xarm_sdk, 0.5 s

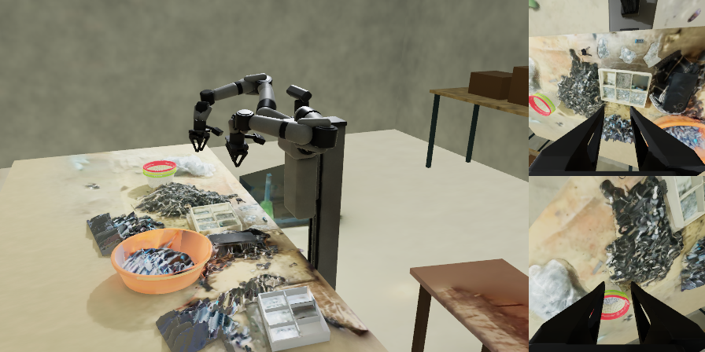R 406 -301 211, 10 9 -99, 61 78 13, 39. L 340 88 265, -1 -23 -97, -1 97 -23, 39. Base. Camera 798 1750 834, -31 -89 -34, -94 33 0
right.set_servo_cartesian([406.2, -300.8, 211.4, 172.4, 1.1, 142.2])
right.set_gripper_position(372)
left.set_servo_cartesian([339.5, 87.9, 264.7, -166.5, -0.5, -179.5])
left.set_gripper_position(370)
base.move(0.0, 0.0, 0.0)

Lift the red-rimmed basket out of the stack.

right.set_servo_cartesian([406.3, -300.6, 211.3, 172.4, 1.1, 142.2])
right.set_gripper_position(379)
left.set_servo_cartesian([339.4, 87.8, 264.7, -166.5, -0.5, -179.6])
left.set_gripper_position(374)
base.move(22.3, -11.1, 0.0)
